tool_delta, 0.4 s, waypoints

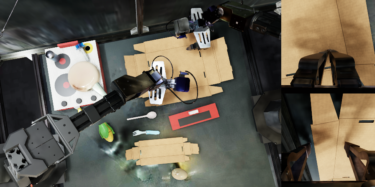R 188 751 273, -30 95 -8, 19 -3 -98, 63. L 83 752 91, 31 95 7, -4 9 -100, 0. Camera 767, 0 100 7, 100 0 0

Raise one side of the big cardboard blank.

R500510498501500501500 L479509520495494499500
